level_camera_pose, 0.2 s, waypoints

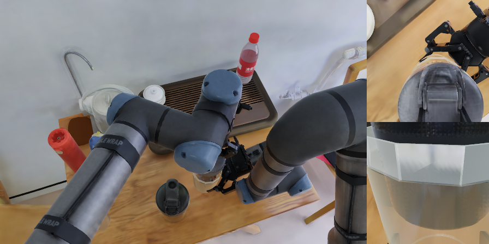R 68 980 335, -89 34 -29, -31 0 95, 78. L 73 766 337, 0 100 -1, 93 0 -38, 34. Camera 1007, 0 87 50, 100 0 0
R517745334411534471469500595078 L518692334500600499593500462034

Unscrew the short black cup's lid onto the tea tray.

R517745334411534471469500595038 L518697334500600499593500462000
